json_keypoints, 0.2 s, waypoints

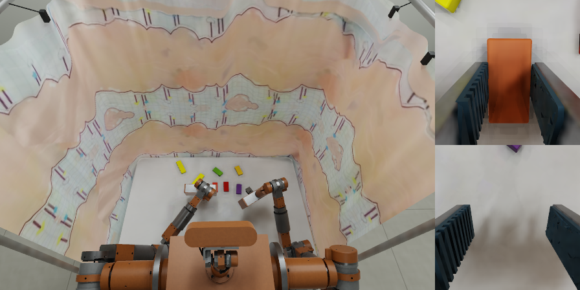R 404 -171 85, 22 13 -97, 51 -86 0, 51. L 469 73 26, 26 -2 -97, -4 -100 1, 28. Camera -118 19 1336, 57 -2 -82, -2 -100 1
{"right": {"points": [377.1, -187.4, 200.9, 385.4, -140.6, 85.1, 421.7, -201.9, 84.9]}, "left": {"points": [438.0, 75.4, 142.2, 468.2, 49.6, 26.5, 470.3, 97.1, 26.2]}}

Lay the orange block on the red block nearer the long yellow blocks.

{"right": {"points": [377.1, -187.4, 200.8, 385.5, -140.7, 85.1, 421.6, -201.7, 84.8]}, "left": {"points": [451.3, 56.4, 169.9, 482.2, 44.7, 54.1, 483.0, 64.6, 54.0]}}
